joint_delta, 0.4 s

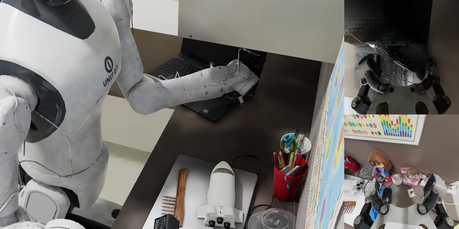R joints -85 -76 122 -127 -50 -27 60, 459 -347 276, 94 25 -25, 25 -97 1, 120. L joints 62 -96 -129 -81 139 30 -69, 329 604 33, -12 76 -64, 86 -24 -45, 120. Camera 536 -710 967, -26 72 -64, 94 34 0

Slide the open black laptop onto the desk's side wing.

L504505459487507490506500
